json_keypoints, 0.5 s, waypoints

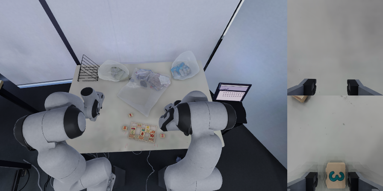R 386 -239 21, -1 0 -100, 82 57 -1, 41. L 430 308 97, -1 -1 -100, 98 -20 0, 41. Camera -12 -31 1158, 48 1 -88, 2 -100 -1
{"right": {"points": [388.0, -239.5, 140.5, 361.6, -256.4, 20.8, 411.4, -221.8, 20.3]}, "left": {"points": [431.1, 308.6, 216.6, 460.3, 301.9, 96.4, 400.6, 314.0, 96.7]}}

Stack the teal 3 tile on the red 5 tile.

{"right": {"points": [389.5, -238.1, 133.7, 364.1, -255.4, 13.6, 414.7, -220.1, 13.7]}, "left": {"points": [431.2, 308.4, 216.6, 460.3, 301.7, 96.5, 400.7, 313.8, 96.8]}}
